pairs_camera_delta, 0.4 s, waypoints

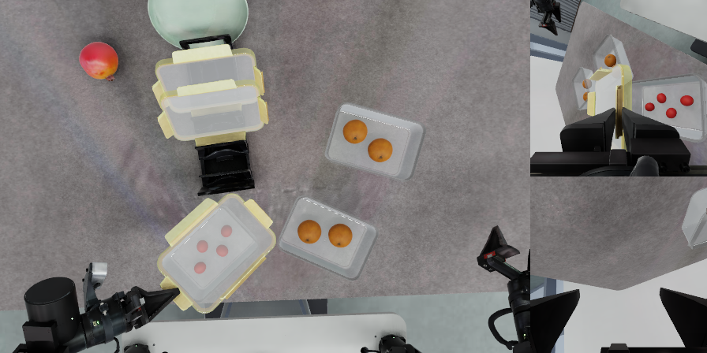R 460 122 684, 24 -72 65, -84 -49 -23, 92. L -160 201 637, 78 -19 60, -48 44 76, 8. Camera 856, 0 4 -100

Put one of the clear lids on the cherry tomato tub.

R: position x=+0 y=+0 z=+0 | L: position x=-14 y=+10 z=+64 rotation rx=-4.1 ry=-5.4 rz=-0.3 grip=-8
